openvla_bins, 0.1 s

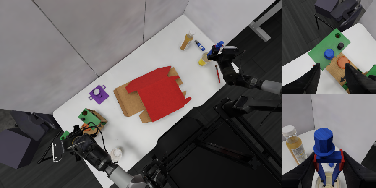R 438 -263 805, -1 -86 51, 100 -2 0, 43. L -309 223 658, -53 22 82, -14 -98 17, 41. Camera 948, 1 -20 -98

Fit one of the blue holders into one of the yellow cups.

128 128 128 128 128 128 0 127 129 127 127 127 128 108
